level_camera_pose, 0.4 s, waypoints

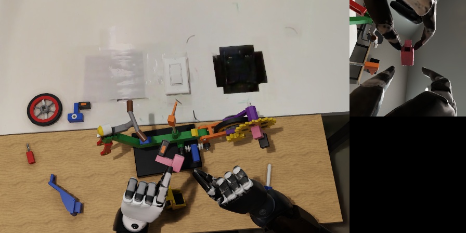R 41 826 195, -81 -17 56, -8 -92 -39, 39, tips 16 84 171, 14 137 190, 6 91 124, -8 97 116, -31 110 118. L -7 826 205, 48 -38 79, -4 -91 -41, 20, tips -12 98 162, -12 144 169, -3 110 116, 11 112 111, 35 114 109. Camera 1118, 0 94 35, 100 0 0
R510707299419483556492408461039t500500500i500500500m500500500r500500500l500500500 L498707301548462579496409459020t500500500i500500500m500500500r500500500l500500500

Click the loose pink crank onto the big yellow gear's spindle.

R507708299422478558496408460046 L498707301547462579496409459000
